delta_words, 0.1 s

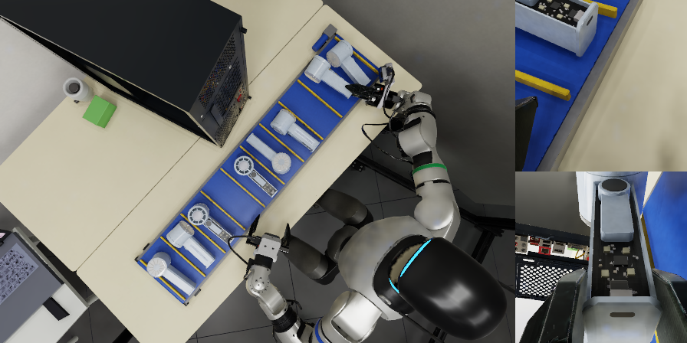R 265 789 287, -93 13 34, 21 96 20, 29. L 44 799 -103, 25 49 84, 96 1 -29, 82. Camera 867, 0 100 6, 100 0 0

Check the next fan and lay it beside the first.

R left 1 down 6 near 7 tipnear 12 cw 6 tipleft 7 close 13 L right 0 open 1
